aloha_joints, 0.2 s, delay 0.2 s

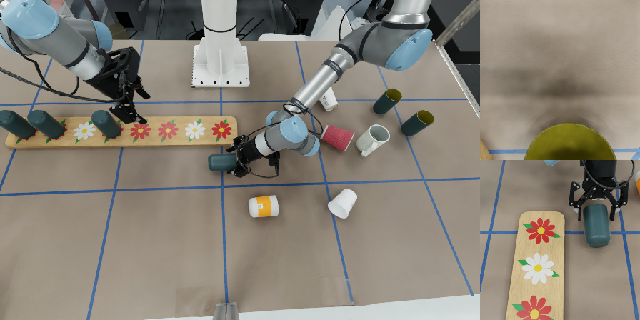R joints 50 -72 118 -79 134 -24, 435 -224 257, 0 38 -92, 100 -1 0, 88. L joints -36 -138 -52 -167 -125 -177, 512 15 31, -1 -66 -75, 100 -1 0, 88. Camera 856 3 810, -41 7 -91, 6 100 5
[-0.636, -2.405, -0.906, -2.915, -2.189, -3.089, 1.00, 0.867, -1.253, 2.052, -1.373, 2.339, -0.415, 1.00]

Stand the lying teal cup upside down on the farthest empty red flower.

[-0.710, -2.177, -1.383, -2.501, -2.246, -2.950, 1.00, 0.867, -1.253, 2.052, -1.373, 2.339, -0.415, 1.00]
